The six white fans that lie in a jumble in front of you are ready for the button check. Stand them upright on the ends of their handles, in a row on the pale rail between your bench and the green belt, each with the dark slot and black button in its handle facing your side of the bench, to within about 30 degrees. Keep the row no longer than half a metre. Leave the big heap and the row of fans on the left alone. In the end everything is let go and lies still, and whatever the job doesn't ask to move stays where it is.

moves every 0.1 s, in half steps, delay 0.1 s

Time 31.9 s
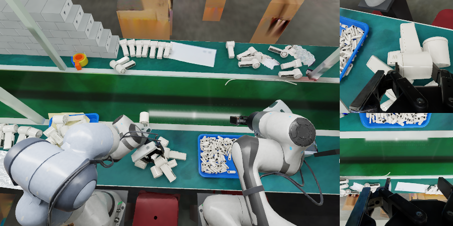C563 R581680335501586551400500502088e564641185 L490761307555573461419538456058e430616270

L500478500
L496456504506506498490
L491434507510512497490
L480408518521520494490
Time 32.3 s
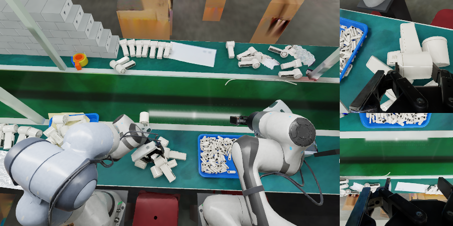C563 R581680335501586551400500502088e564641185 L490761308554574460417538459058e429616269

L472388528527526488490
L459376537533530485490
L448374542535532483490
L436380549538534481490
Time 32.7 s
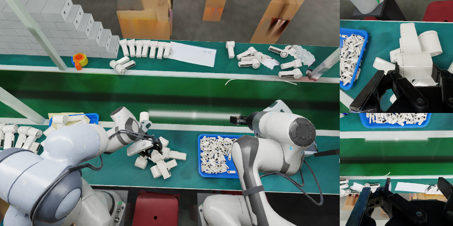C563 R581680335501586551400500502088e564641185 L486750313549578461413543477058e421614263

L429390554538536481490
L427408556536536481490
L429424556534534483490
L440440547529530486490
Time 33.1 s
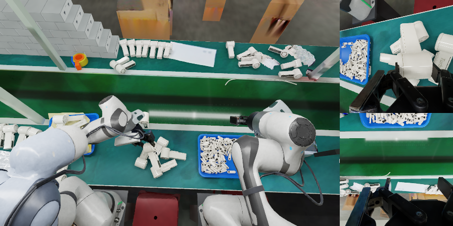C563 R581680335501586551400500502088e564641185 L477739321548581465414550498058e412614254

L442450549529530488490
L442452553529530488490
L446456550527528488490
L441462555527528486490
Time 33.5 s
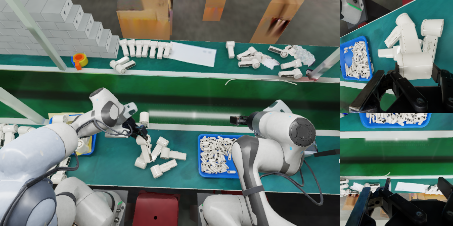C563 R581680335501586551400500502088e564641185 L467733330547583470418554520058e409614253

L439468559529530486490
L445474554525528490490
L443484560525530492490
L440492567527532492490
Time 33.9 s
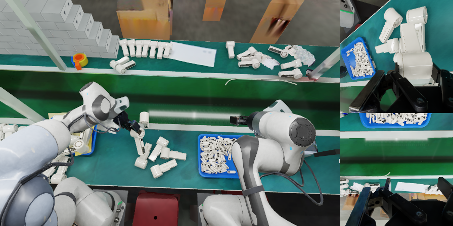C563 R581680335501586551400500502088e564641185 L459729339548584475425554538058e408614253

L451498558523528494490
L449504564525532494490
L450510568529536492490
L463504555523528494490
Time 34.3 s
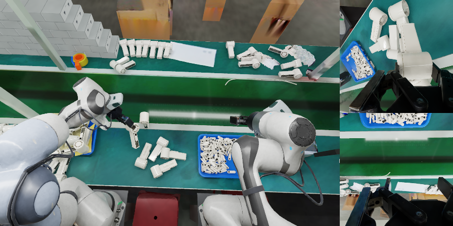C563 R581680335501586551400500502088e564641185 L451730347548585479434551555058e409614258

L469508560525528492490
L475510564529532488490
L480516571533536485490
L478522572535536485490
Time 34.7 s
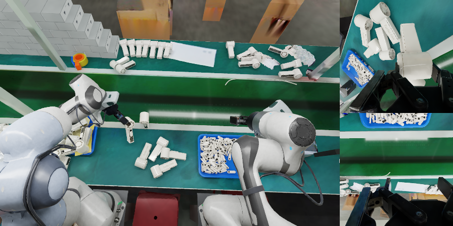C563 R581680335501586551400500502088e564641185 L445733355547586481446545571058e413615264

L485516557527526490490
L492516554529526492490
L498512550531528490490
L501506542527522490490
